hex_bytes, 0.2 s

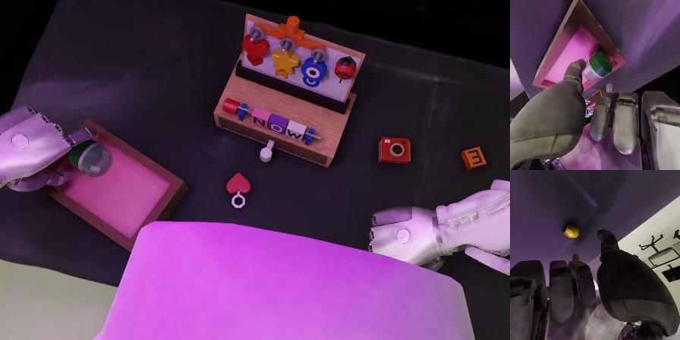R 204 756 49, -5 99 -16, 96 0 -30, 64, tips -57 -58 201, -54 -135 201, -26 -77 97, -6 -78 92, 12 -86 82. L -300 689 228, 1 96 29, 51 -25 82, 64, tips -55 61 197, -54 138 198, -27 81 94, -5 83 90, 13 89 80. Camera 794, 0 96 28, 100 0 0

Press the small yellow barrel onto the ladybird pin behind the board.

8027F57FC8078047FE4D4800800800800800800800800800800800800800800800800800800800800800540800800800800800800800800800800800800800800800
